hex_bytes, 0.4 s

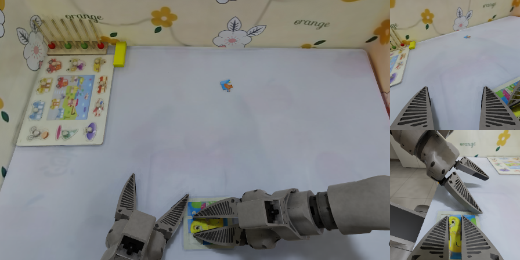R 11 570 38, -76 65 -4, -5 0 100, 27. L -84 563 114, 16 59 79, 93 17 -32, 119. Base. Camera 591, 0 91 42, 100 0 0

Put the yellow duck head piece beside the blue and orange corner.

81180F7F07F98057F7C7880080080080080080001E800800800
